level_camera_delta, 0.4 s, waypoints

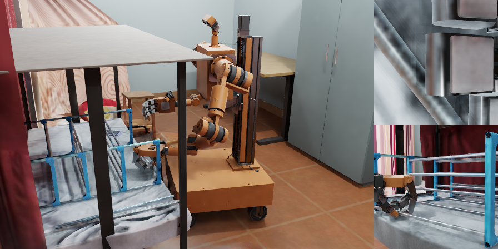R -180 748 2459, 23 -12 -97, 56 -80 23, 114, tips -130 -31 146, -225 -161 109, -204 -194 105, -174 -219 94. L -219 951 1884, 14 99 5, -82 14 -55, 0, tips -139 69 118, -121 91 111, -67 84 91, -45 108 83. Base. Camera 964, 0 34 94, 100 0 0

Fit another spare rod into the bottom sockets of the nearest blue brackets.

R500500500500500500499t499499500i501500500m500500500r500500500 L495500499500501500500t499500500i499501501m500500499r500500500 B500500500
